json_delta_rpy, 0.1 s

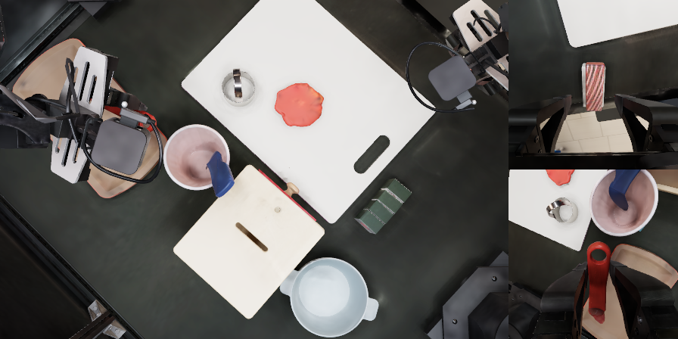R 155 -155 173, -42 22 -88, 87 39 -31, 22. L -264 132 63, -1 0 -100, -19 -98 0, 53. Camera 131 37 741, -6 -6 -100, -69 72 0

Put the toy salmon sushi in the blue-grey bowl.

{"right": {"position": {"x": 8.0, "y": -10.9, "z": -17.1}, "rotation": {"roll": -3.8, "pitch": -2.4, "yaw": -4.1}, "grip": 0.00}, "left": {"position": {"x": -0.2, "y": 0.2, "z": -10.8}}}
